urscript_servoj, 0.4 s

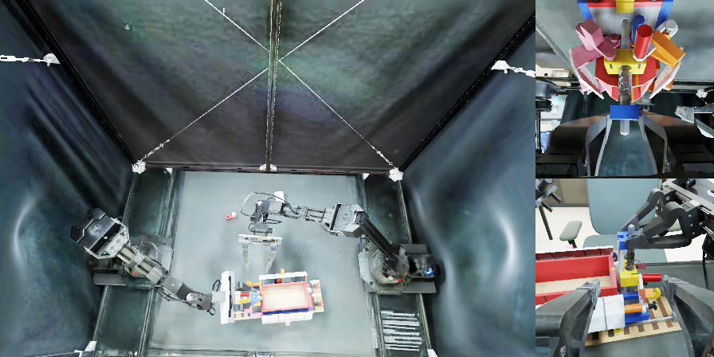R joints -20 42 -16 76 101 -121, -45 28 181, -99 5 -13, 4 100 3, 62. L joints -31 -4 38 87 30 72, -135 35 188, 7 -86 -51, 100 9 -1, 27. Camera -229 15 1235, 45 -1 -89, 2 -100 2
servoj([-0.3504, 0.7274, -0.2776, 1.3251, 1.7654, -2.1065]) # right
rq_move(4) # right
servoj([-0.5480, -0.0704, 0.6589, 1.5248, 0.5305, 1.2601]) # left
rq_move(144) # left

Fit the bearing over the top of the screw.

servoj([-0.5449, -0.0437, 0.6683, 1.5584, 0.5275, 1.2230]) # left
rq_move(255) # left
